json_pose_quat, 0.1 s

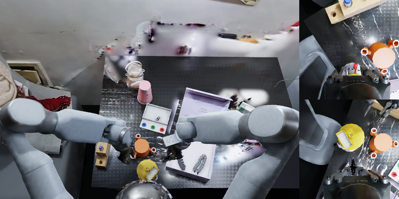R 323 -98 178, -6 18 -98, 93 37 1, 19. L 319 78 125, -9 -17 -98, 89 -46 0, 35. Camera -31 -5 1344, 49 0 -87, 3 -100 1
{"right": {"position": [0.323, -0.098, 0.178], "rotation": [0.078, -0.556, -0.825, -0.058], "gripper": 0.019}, "left": {"position": [0.319, 0.078, 0.125], "rotation": [0.048, 0.850, 0.519, -0.082], "gripper": 0.035}}

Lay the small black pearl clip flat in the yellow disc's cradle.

{"right": {"position": [0.303, -0.074, 0.175], "rotation": [0.086, -0.486, -0.869, -0.046], "gripper": 0.000}, "left": {"gripper": 0.036}}
